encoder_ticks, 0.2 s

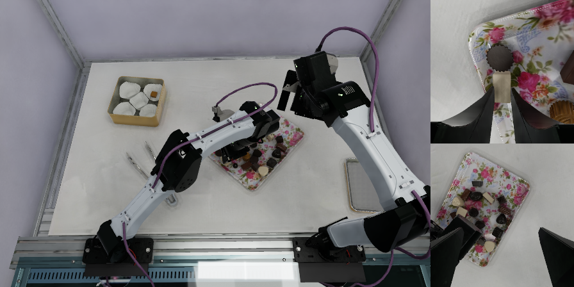R joints 22 79 86 -57 20 31, 327 -216 258, 68 -9 -72, -24 -96 -10, 87. L joints -54 146 132 -91 -25 -86, 287 -16 29, 22 44 -87, 52 -81 -28, 18. Camera -171 0 948, 49 2 -87, 0 -100 -2
2302,2947,3022,1401,2280,2406,87,1437,3706,3552,1018,1760,1072,18

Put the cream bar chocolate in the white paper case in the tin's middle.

2302,2947,3022,1401,2280,2406,87,1439,3671,3533,1023,1759,1073,12
